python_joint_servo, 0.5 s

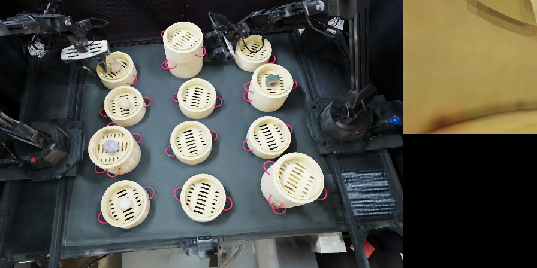R joints -58 36 11 -95 -54 50, 326 -51 31, -14 86 -50, -98 -17 -1, 41. L joints 66 3 36 -5 49 -27, 275 327 46, 0 -8 -100, -9 99 -8, 32. Camera -290 -3 778, 37 -2 -93, -8 -100 -2
right.servo_j([-1.008, 0.629, 0.194, -1.662, -0.943, 0.864])
right.gripper.move(0.041)
left.servo_j([1.159, 0.054, 0.628, -0.090, 0.856, -0.469])
left.gripper.move(0.032)

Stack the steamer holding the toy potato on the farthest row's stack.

right.gripper.move(0.000)
left.servo_j([1.159, 0.059, 0.628, -0.091, 0.854, -0.469])
left.gripper.move(0.000)
